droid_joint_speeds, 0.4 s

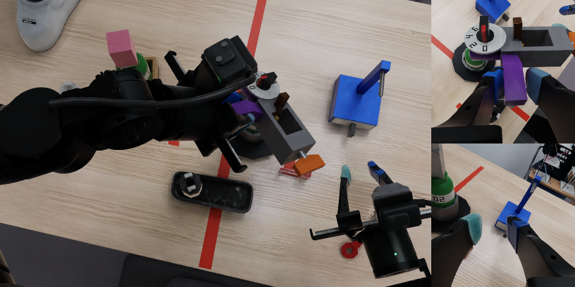R joints -35 56 -12 114 21 -12 13, 249 -169 205, 89 27 -38, 38 -89 25, 26. L joints -62 -44 63 117 -78 11 54, 277 8 287, 27 -57 -77, -74 -64 22, 18. Camera 128 11 821, 19 4 -98, 19 -98 0

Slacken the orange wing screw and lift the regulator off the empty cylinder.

[-0.28, 0.13, 0.39, 0.08, 0.74, 0.26, -0.04, 0.72, 0.06, 0.48, 0.02, -0.05, 0.13, 0.61, 0.59, 1.00]
